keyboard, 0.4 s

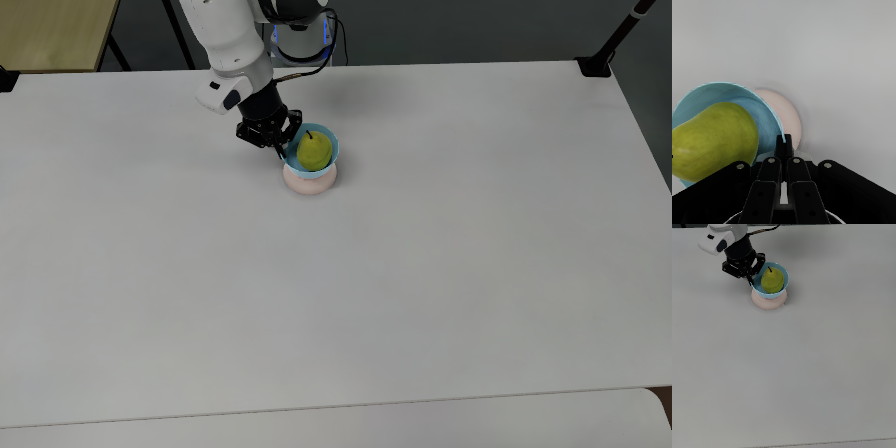R -94 659 472, 22 96 -14, -97 21 -12, 3. Camera 755, 2 90 43, 100 -2 0

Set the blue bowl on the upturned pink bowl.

> a1 f6 w5 x3
